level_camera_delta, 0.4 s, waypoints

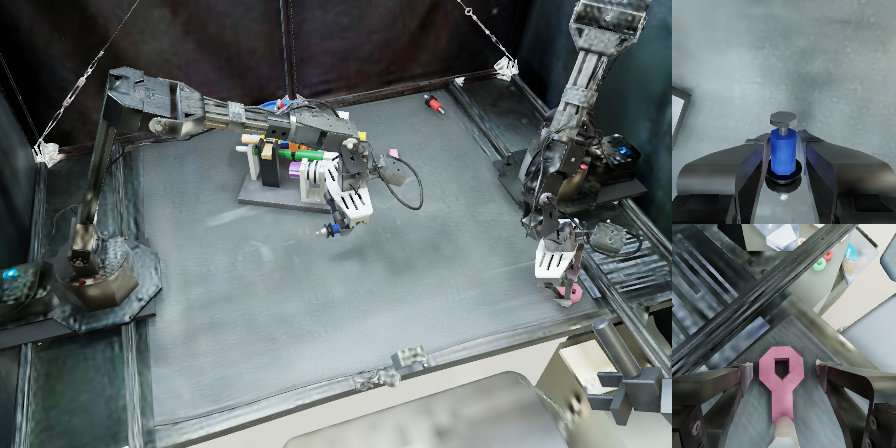R 430 848 601, 46 85 -26, -48 -1 -88, 55. L 8 800 714, 0 100 -1, 32 -1 -95, 17. Camera 864, 0 74 67, 100 0 0

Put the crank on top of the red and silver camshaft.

R500500500 L524519488500507499483
